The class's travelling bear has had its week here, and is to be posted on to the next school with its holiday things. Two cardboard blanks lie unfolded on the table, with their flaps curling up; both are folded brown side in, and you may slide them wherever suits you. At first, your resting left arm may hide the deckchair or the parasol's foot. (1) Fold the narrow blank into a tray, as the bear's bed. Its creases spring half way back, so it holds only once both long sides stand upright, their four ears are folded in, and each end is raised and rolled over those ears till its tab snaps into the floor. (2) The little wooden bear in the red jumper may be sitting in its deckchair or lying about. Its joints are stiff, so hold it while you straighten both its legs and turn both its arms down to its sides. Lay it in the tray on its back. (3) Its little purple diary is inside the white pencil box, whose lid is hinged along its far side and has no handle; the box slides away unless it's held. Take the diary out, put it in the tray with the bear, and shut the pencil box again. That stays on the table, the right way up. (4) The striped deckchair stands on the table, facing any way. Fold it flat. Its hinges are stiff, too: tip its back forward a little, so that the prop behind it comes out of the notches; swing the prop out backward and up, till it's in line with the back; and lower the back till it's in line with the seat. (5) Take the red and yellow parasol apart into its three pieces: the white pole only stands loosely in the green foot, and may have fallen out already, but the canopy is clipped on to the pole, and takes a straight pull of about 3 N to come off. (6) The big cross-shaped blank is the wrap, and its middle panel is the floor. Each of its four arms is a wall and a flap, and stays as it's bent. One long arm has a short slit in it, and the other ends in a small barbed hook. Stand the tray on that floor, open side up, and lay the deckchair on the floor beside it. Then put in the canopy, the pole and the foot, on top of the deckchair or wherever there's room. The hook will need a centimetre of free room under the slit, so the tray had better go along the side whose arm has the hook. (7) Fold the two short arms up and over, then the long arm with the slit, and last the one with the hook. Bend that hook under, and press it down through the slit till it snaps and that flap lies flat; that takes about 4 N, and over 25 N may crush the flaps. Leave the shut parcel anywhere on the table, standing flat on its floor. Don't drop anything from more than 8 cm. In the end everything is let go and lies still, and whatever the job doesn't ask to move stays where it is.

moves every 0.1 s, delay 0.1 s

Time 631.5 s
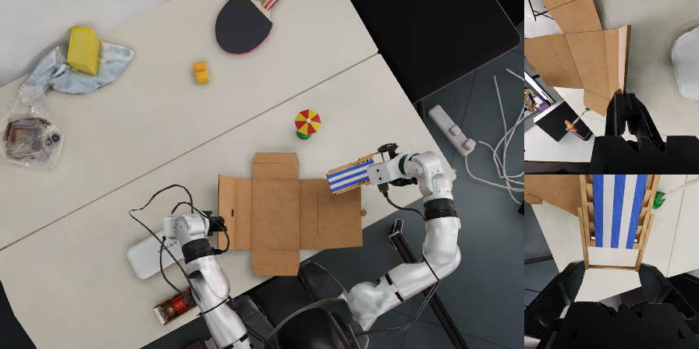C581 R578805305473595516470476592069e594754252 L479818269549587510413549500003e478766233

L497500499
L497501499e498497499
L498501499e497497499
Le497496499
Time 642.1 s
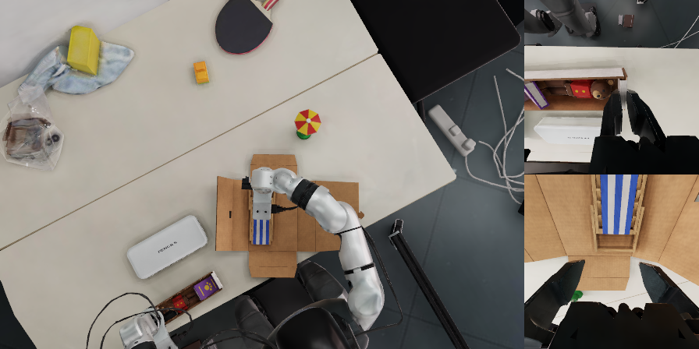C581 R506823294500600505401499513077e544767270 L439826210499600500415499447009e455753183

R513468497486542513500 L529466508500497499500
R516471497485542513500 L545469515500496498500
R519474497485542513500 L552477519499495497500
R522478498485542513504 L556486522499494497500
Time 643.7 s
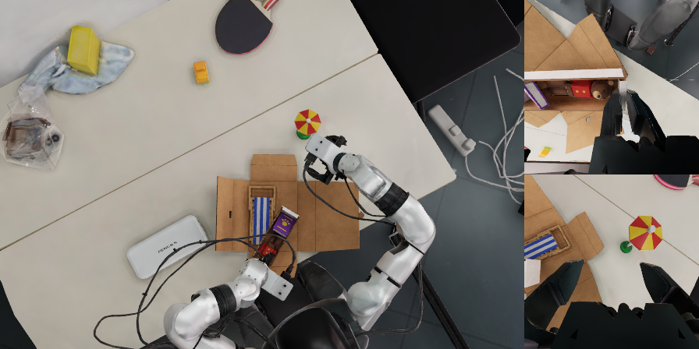C581 R537802313460583539563493578080e582760265 L503815240499600496456496410009e471747222

R496489531506536511500 L538509533504469500500e535527535
R495494530505537511500 L536512532504469499500e535533529
R495496529505537511500 L536514533504470499500
R497497519503525508500e486521507 L521506525504479500500
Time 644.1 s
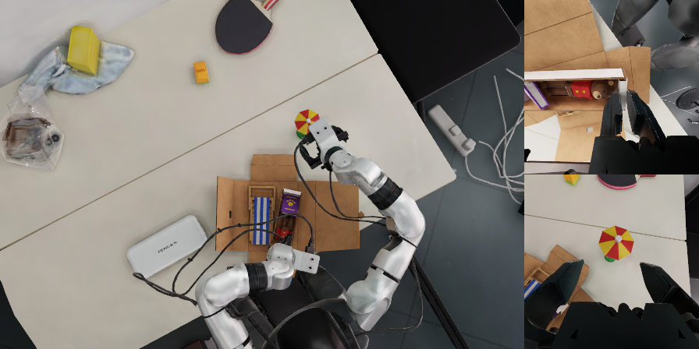C581 R536801322472576558588495548080e579765267 L516821248500600496484496401009e482755233

R500495509502512505500 L507499516504489500500
R502492504502504502500 L498495510504495500500
R500497501 L502496506
L502496505
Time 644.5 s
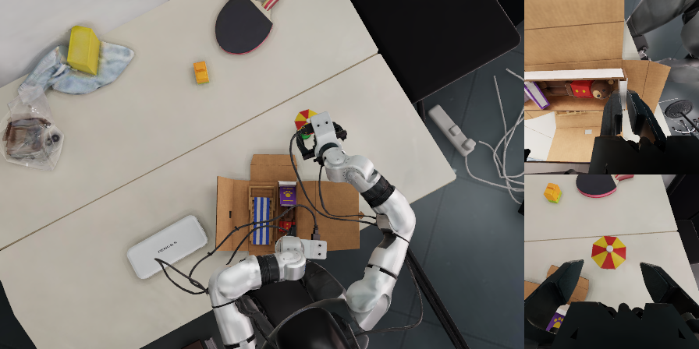C581 R535800326479574564594498533080e576770269 L519823252499600498498498400009e487759236

L502497505
L501498504
L501498503
L500499502
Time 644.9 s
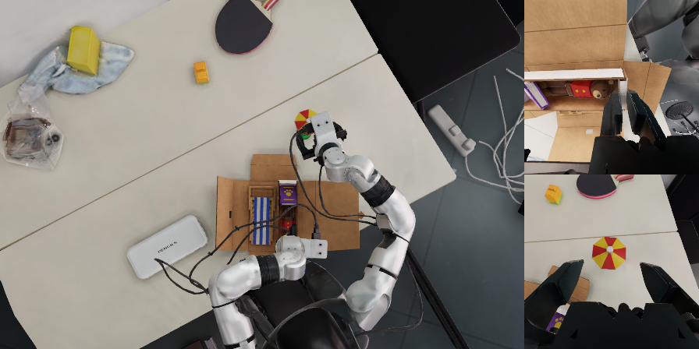C581 R535800326478574564594499533080e576770269 L520822252500600499499499400009e487759236

hold
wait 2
R497507504 L501504501
R494514508 L501509501
R495518512 L501513501
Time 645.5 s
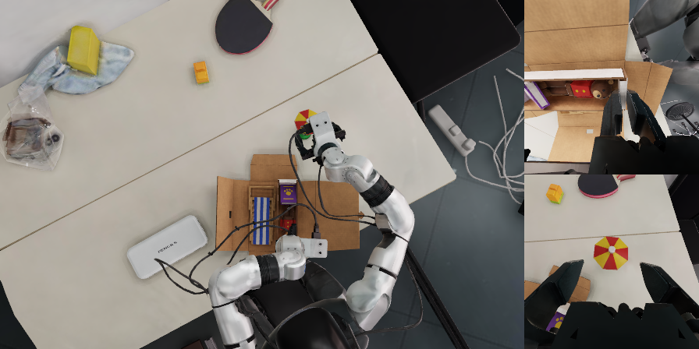C581 R533802326477574563594500534080e575771269 L520823253500600500499500400009e487760236

R497516512 L501513500
R499511510e489511502 L502510500
R500507509e490511502 L501508500
R501505509 L500508499
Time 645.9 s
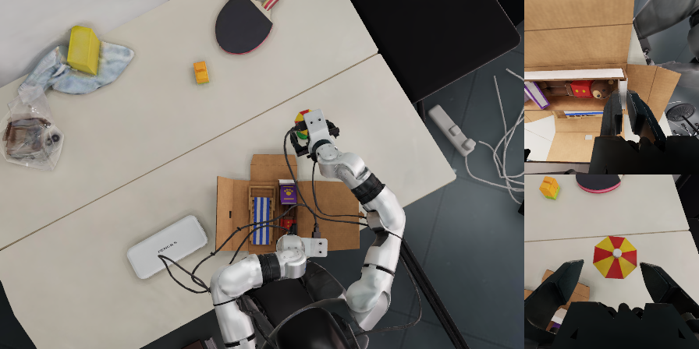C581 R531808329477574563594500534080e571774270 L520826253500600500500500400009e488763236

R502503509 L500508499
R500504507 L501508499
R499502506 L501507499
R499503506 L501507499
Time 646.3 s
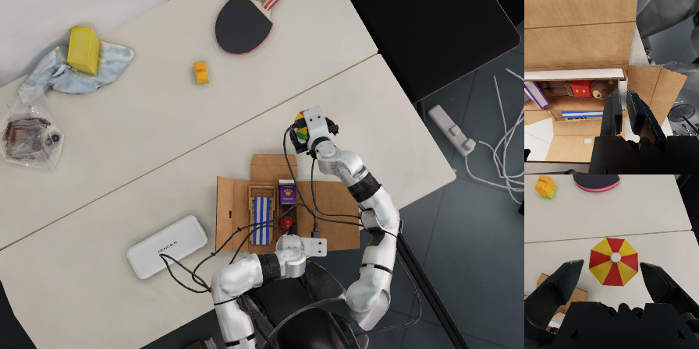C581 R532810331478574563594500533080e569776270 L520828253500600500500500400009e488764236

R499504506 L500507499
R499503505 L500506499
R500501503 L501504499
R500499502 L501503498
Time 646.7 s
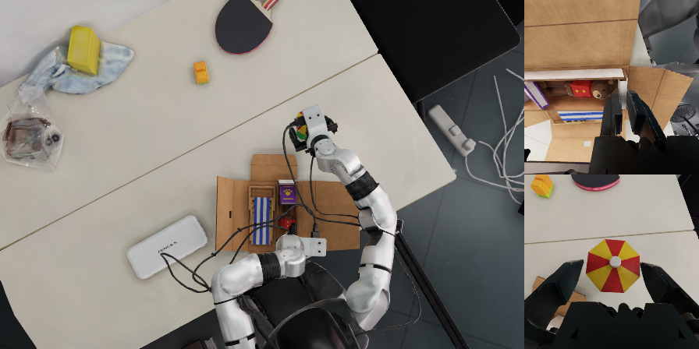C581 R532811332478574563594500533080e568776271 L520830253500600500500500400009e488765236

R499498501 L501503498
R499499501 L501502498
R499498501 L501502498
R499498501 L501502498
L500501498
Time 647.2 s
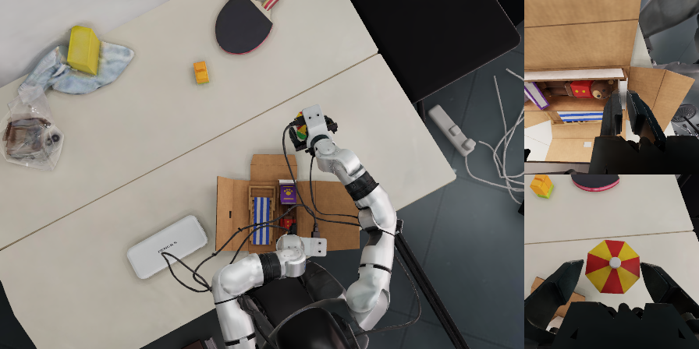C581 R531811333478574564594499533080e568776271 L520830253500600500499500400009e488765237

hold
hold
hold
R500500500500500500474 L500500499499500500509
R500500500500500500474 L500500499499500500509
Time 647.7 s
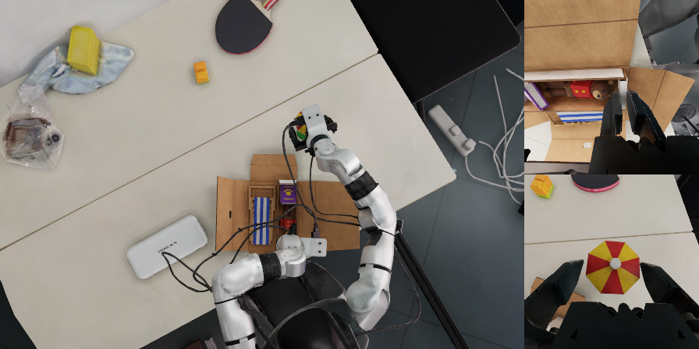C581 R531811333479574564594499533074e568776271 L520830253500600500499500400010e488765237

R500500500500500500486 L500500500500500500506
R500500500500500501492
R500500500500500500492
R500500500500500500492
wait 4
R500494500 L500492500
R500488500 L500484500
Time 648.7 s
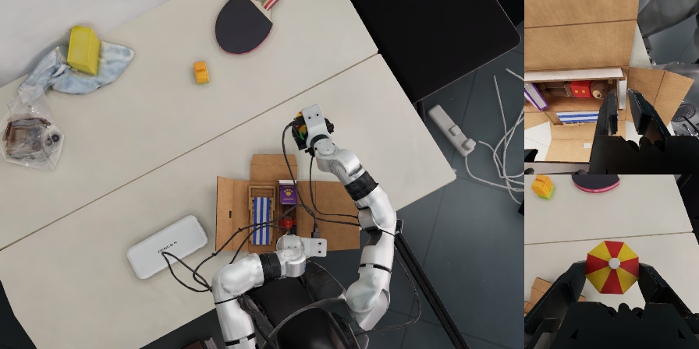C581 R531811333478574564594499533063e567775271 L520830254500600500499500400017e488764236

R500484500 L501478499
R501483500 L501477498
R502483501 L501476498
R502483500 L501476499
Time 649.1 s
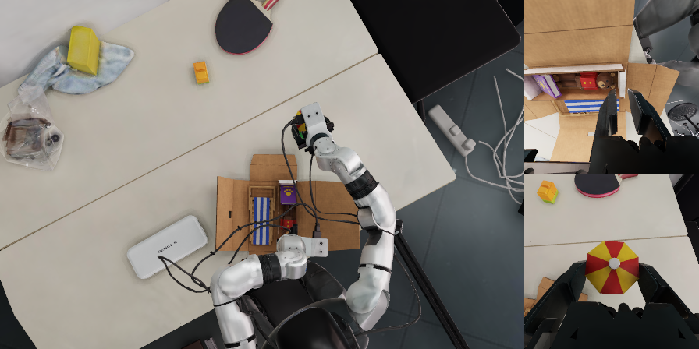C581 R531806333478574564594498534063e567773271 L520823254500600501498501400017e488760236

R502489500 L501484499
R501495500 L501493499
R501498501 L501499499
R500497501
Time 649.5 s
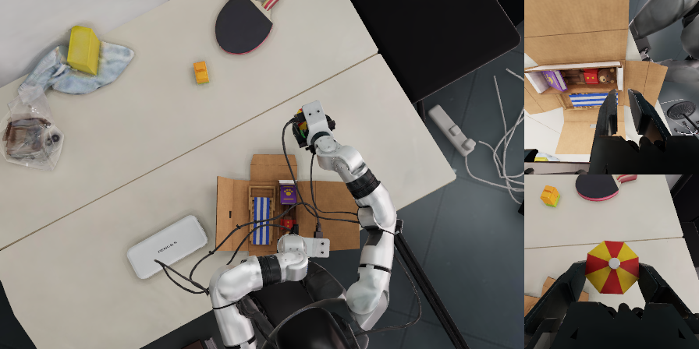C581 R531803333479574564594498533063e567771271 L521818253500600500498500400017e488756236

R500498500
R500498500
hold
hold
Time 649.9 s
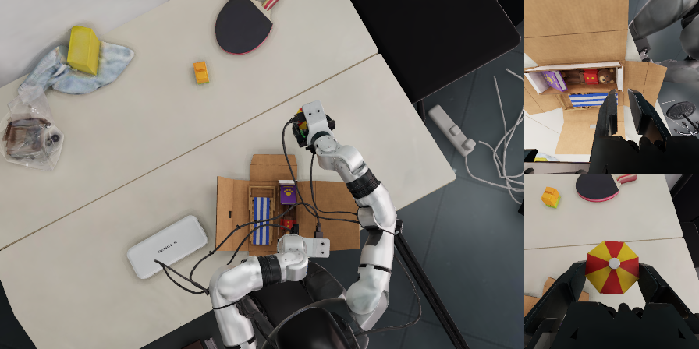C581 R531803333478574564594499533063e567771271 L521818253500600500498500400017e488756236

hold
R496490485501489504490 L492491497502496493500
R492481470502479507490 L484483493503492487500
R484479457503470509490 L480479490504490483500
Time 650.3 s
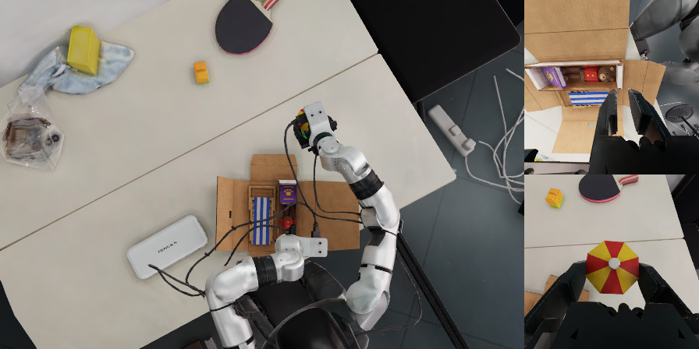C581 R533800329471572563591501541063e572771270 L517815253507600502506502400017e481756232

R474481452503467511490 L483480489504492482500
R474485450503467511490 L481481492505492481506
R474485451504468512490e522506487 L481482494506492481506
R474486452504468512490e517507488 L480484496506493481505
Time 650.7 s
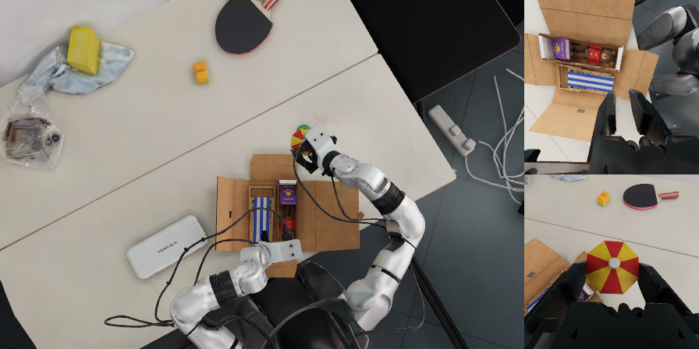C581 R526797314444567548571509570063e582770266 L508809251525596510520504402020e466757222

R475484455506470512490 L480485497505494481500
R476486456506470511490 L478486502506493482500
R477489455506470511490 L477487505507493482500
R477491456505470511490 L475489508507492482505
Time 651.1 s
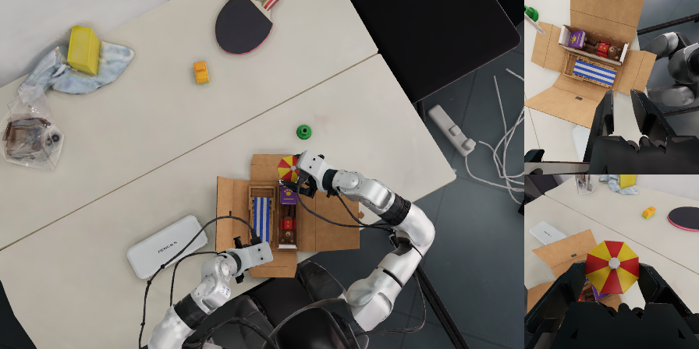C581 R516793295419555521534514593063e587773262 L497804250547586520536502407023e455760204

R477493456505470511490 L473490509507492482505
R476495456505470511490 L472491511508492482505
R476501455504470510490 L472492512508491482500
R476503456503470509490 L483494509506495488500
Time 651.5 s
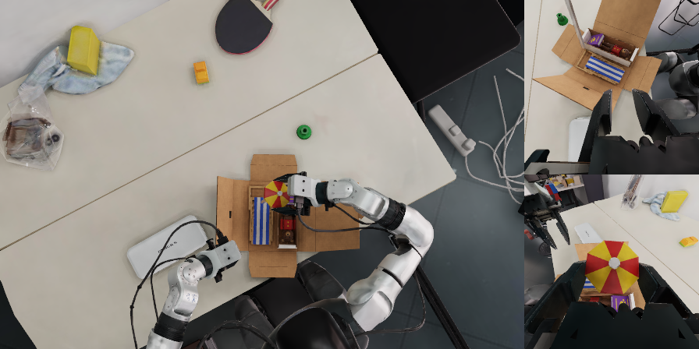C581 R509791281410544495500511599063e587776262 L488803252559575531547499412029e453762194

R475503457504470509490 L494494506504498494500
R475505457504470508490 L501495502
R475508459503471508490 L502498500
R484507475502482505490 L502498500
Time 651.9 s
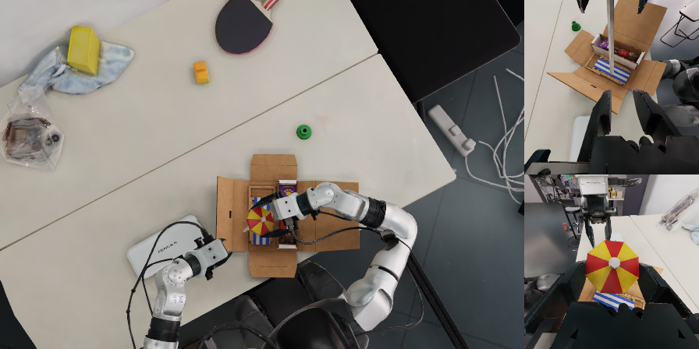C581 R499791265414534463462504592063e580781265 L484802254563569536550499413029e453763192

R494507490501493501490 L502499500
R500504499
hold
hold
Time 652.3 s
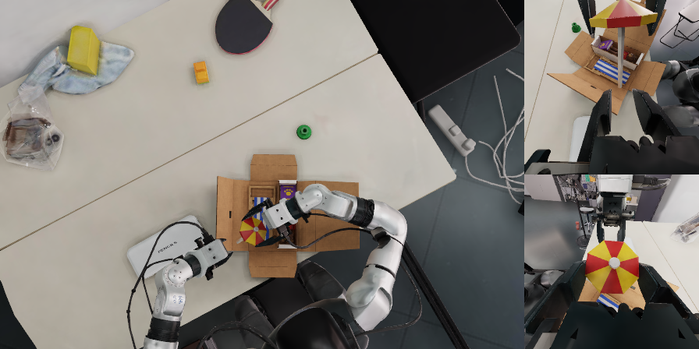C581 R496792261417532454452501588063e576784266 L485801254563568536550499413029e453764192

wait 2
L505503503500498500500
L511507506501496499500
L515510508500495498500
L515509507500496498500
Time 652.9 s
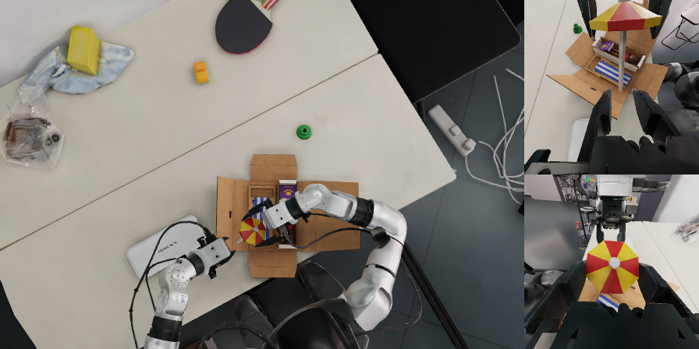C581 R496792261417532454452502588063e575784266 L488803256563567539553499415029e453764193

L510506505500497499500
L508507504
L507508503
L507508503
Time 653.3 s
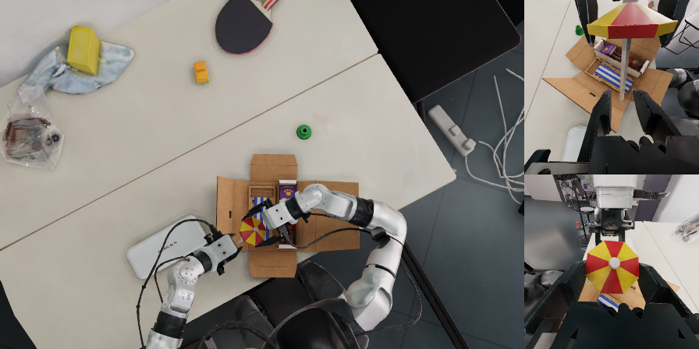C581 R496792261417532454452502588063e575784266 L491805258563566541555500416029e453766195

L505508502
L505508502
L505508503
L503507502
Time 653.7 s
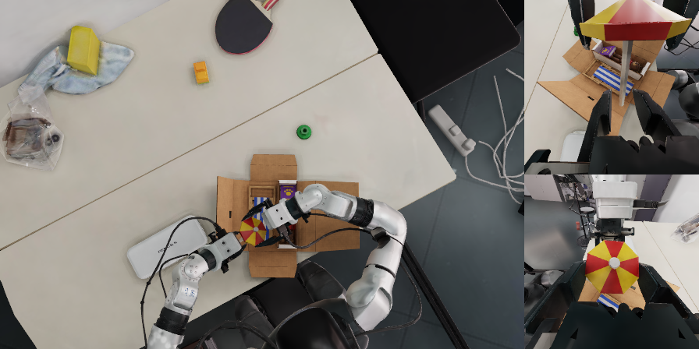C581 R496792261417532454452502588063e575784266 L493806259564566541555499416029e453767196

L501506501
L499504500
L500503500
L500503500
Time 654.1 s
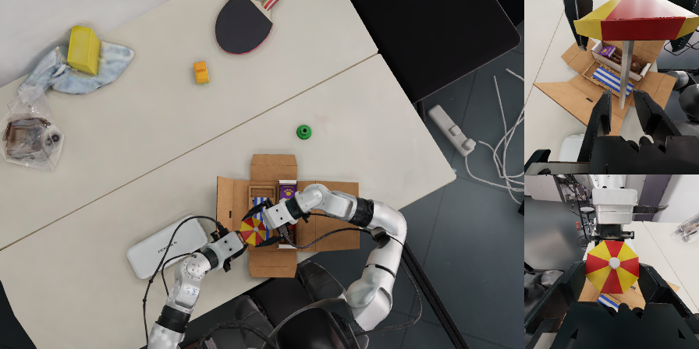C581 R496792261417532454452502588063e575784266 L494807259564566540555499416029e453768197

L500503500
L499502500
hold
hold
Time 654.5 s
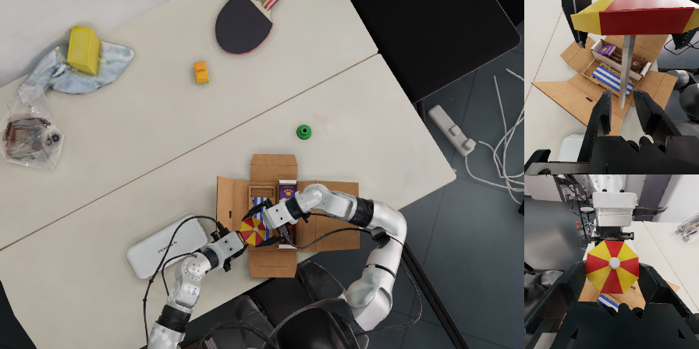C581 R496792261417532454452502588063e575784266 L494808259563566540555499416029e453768197

hold
hold
L500500500500500500471
L500500500500500500471
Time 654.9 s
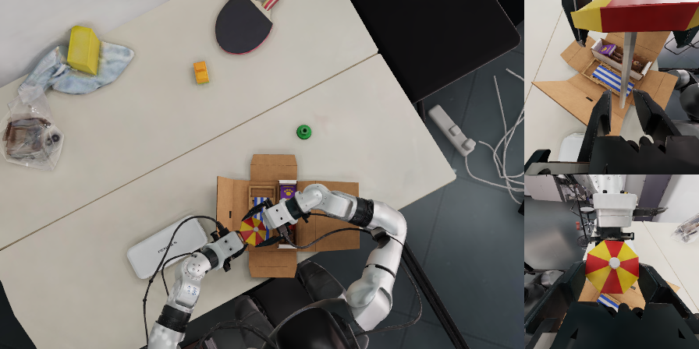C581 R496792261417532454452502588063e575784266 L493808259563566540555499416023e453768197

L500500500500500500485
L500500500500500500493
L500500500500500500493
L500500500500500500493
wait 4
R501497501 L499502499
R503495501 L498504499
R502495501 L498504499
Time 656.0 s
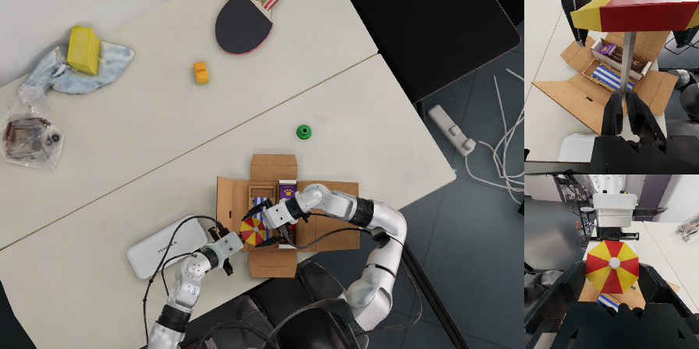C581 R496792261417532454452502588063e575784266 L494808259563566540555499416008e453768197

R503492502 L497505498
R503490503 L495508497
R503490503 L495508497
R501492502 L495507498
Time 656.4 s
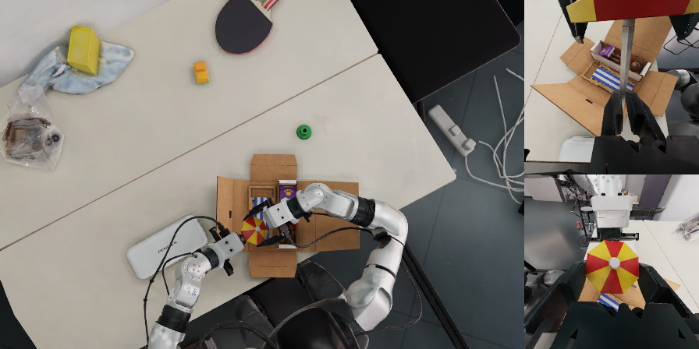C581 R497791261418533454452502588063e576783266 L493809259564566540554499416008e453769197

R500496500 L498502500
R500497501 L498501500
R500497501
R500497501
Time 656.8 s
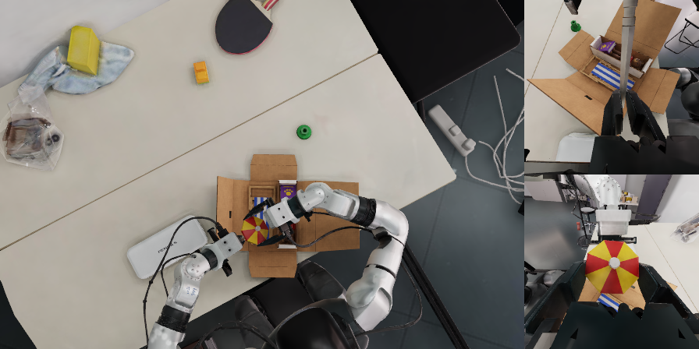C581 R497790261418533454452502587063e576783266 L493810259563566540554499416008e453769197

R500498501
hold
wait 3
R504493502 L500501499
R507486504 L499502499
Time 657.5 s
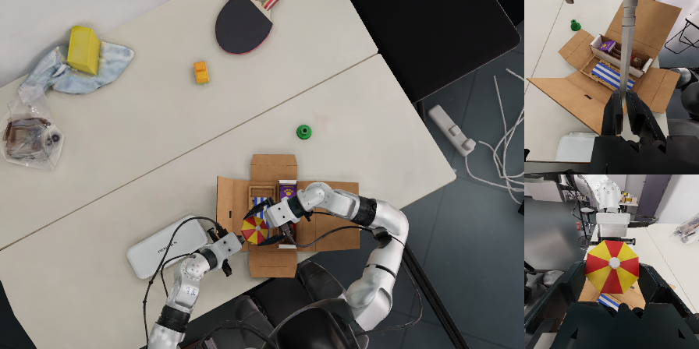C581 R497789262417532454452502588063e577782266 L493810258563567540555498416008e453769197

R525489512501504495490 L499503499
R540496518502508491490 L499503500
R551505518503511488490 L504503503505514509493
R550508514503510489490 L509502507509527517493
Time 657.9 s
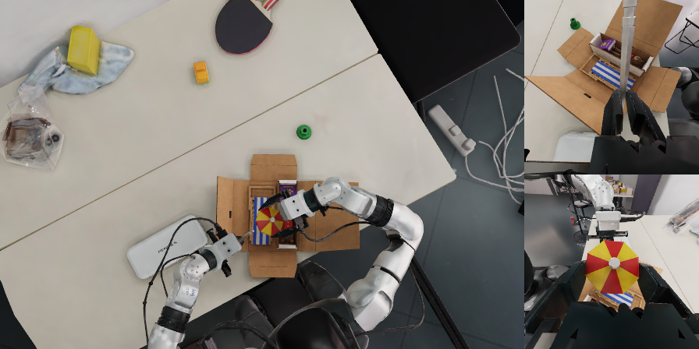C581 R508788267417541462459504591063e584775263 L492811258563567540554500416008e453769197

R550511511504509490490 L512504510512536523493
R548512510505509491490 L509508510513537524493
R547513509507509491490e524489468 L507511510513537524493
R544509509509509493490e521510471 L505511511513537524493
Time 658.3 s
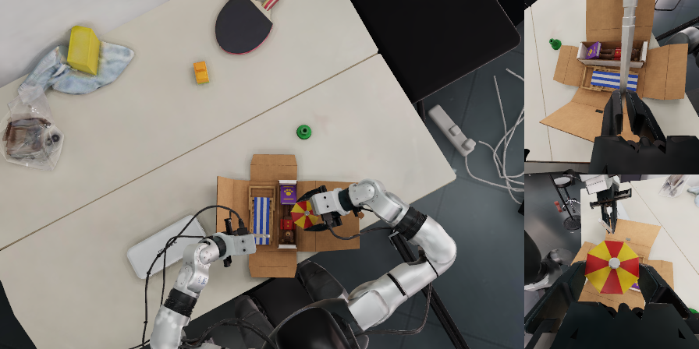C581 R529796271421556473474510596063e597766252 L497813262558578524512521403008e456769207

R545510513512510492490 L505511511513538525493
R549518513511511488490 L504511511513538525493
R533514509507507490490 L504511511512538525493
R516507505504503494490 L503511511512538525493
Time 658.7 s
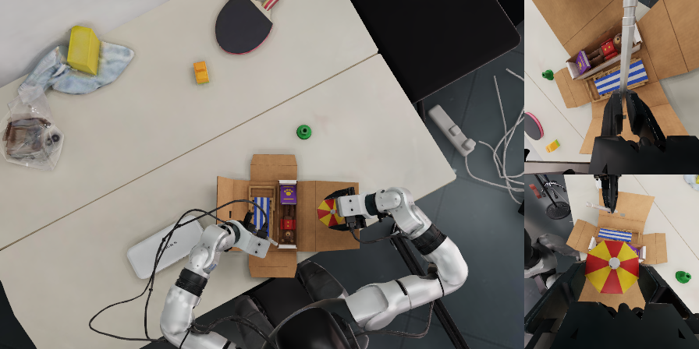C581 R544801274425565488487503599063e604770242 L500817266542589514460532414008e461769217

R505502502501501497490 L502511512513537525493e520501523
R503503500 L502512512513538525493e520501521
R503504499 L502510514514538524493
R503504499 L503509514513538524493
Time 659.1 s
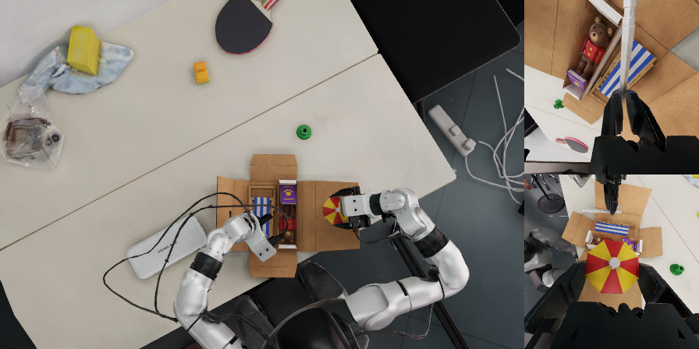C581 R546801275426567491488501599063e604771241 L502821270519597514414523454008e469769226

R503503500 L502511513513537525493
R502502500 L502511513513537525493
L499512509509524517493
L497513505504511509493
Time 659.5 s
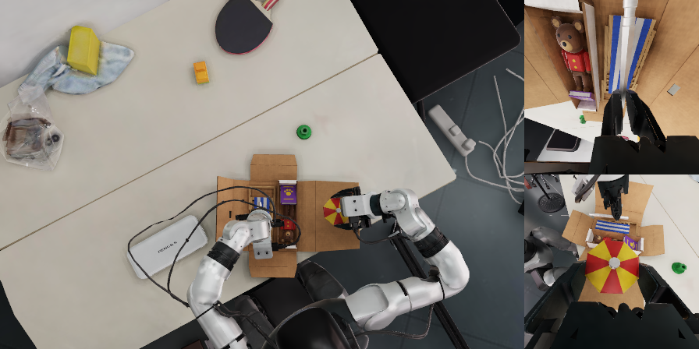C581 R547802275427568490488502599063e604771240 L503825274501597524400502497008e475768231

L497513503501503503493
L500514501
L500513501
L500511501
